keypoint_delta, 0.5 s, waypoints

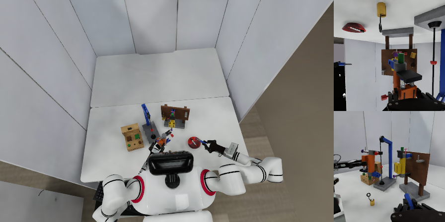R 224 1159 415, -83 26 50, 52 0 85, 13. L -69 1115 398, 45 -8 89, -89 -1 45, 45. Camera 1326, -2 87 50, 100 2 0

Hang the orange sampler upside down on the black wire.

R500500500507500511494500490 L448500502456483501445483533
